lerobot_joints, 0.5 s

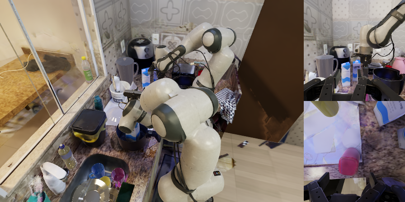R joints -3 -18 -36 -156 -17 139 -21, 308 -541 154, 0 0 -100, -8 -100 0, 89. L joints -63 2 22 -138 -128 117 148, 373 -229 341, 8 -100 -1, -100 -8 0, 42. Camera 72 623 1031, 19 -72 -66, -97 -26 0
{"right_j1.pos": -3.4, "right_j2.pos": -18.5, "right_j3.pos": -36.3, "right_j4.pos": -155.7, "right_j5.pos": -16.9, "right_j6.pos": 139.0, "right_j7.pos": -21.2, "right_grip.pos": 100, "left_j1.pos": -63.2, "left_j2.pos": 2.3, "left_j3.pos": 22.4, "left_j4.pos": -138.2, "left_j5.pos": -127.5, "left_j6.pos": 116.9, "left_j7.pos": 148.4, "left_grip.pos": 47}

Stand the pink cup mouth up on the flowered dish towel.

{"right_j1.pos": -2.7, "right_j2.pos": -16.3, "right_j3.pos": -36.5, "right_j4.pos": -155.2, "right_j5.pos": -15.2, "right_j6.pos": 140.8, "right_j7.pos": -21.7, "right_grip.pos": 100, "left_j1.pos": -63.2, "left_j2.pos": 2.3, "left_j3.pos": 22.4, "left_j4.pos": -138.2, "left_j5.pos": -127.5, "left_j6.pos": 116.9, "left_j7.pos": 148.4, "left_grip.pos": 47}
